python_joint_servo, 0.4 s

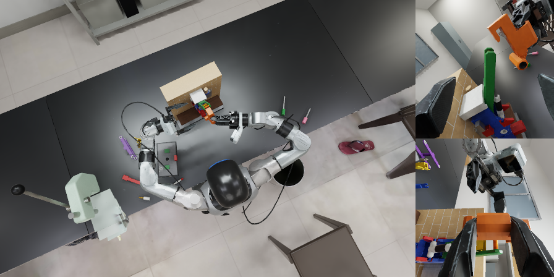R joints -40 -97 23 -24 17 -34 7, 257 -55 301, 41 91 -3, 6 1 100, 30. L joints -94 62 -85 23 -89 -37 -66, 316 20 298, -6 -100 7, -83 1 -55, 82. Camera 17 69 1189, 20 -8 -98, -41 -91 -1
right.servo_j([-0.702, -1.690, 0.401, -0.410, 0.298, -0.589, 0.119])
right.gripper.move(0.030)
left.servo_j([-1.641, 1.078, -1.482, 0.405, -1.555, -0.652, -1.149])
left.gripper.move(0.082)

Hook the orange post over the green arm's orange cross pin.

right.servo_j([-0.743, -1.583, 0.426, -0.362, 0.180, -0.556, 0.102])
right.gripper.move(0.019)
left.servo_j([-1.650, 1.076, -1.476, 0.393, -1.546, -0.674, -1.149])
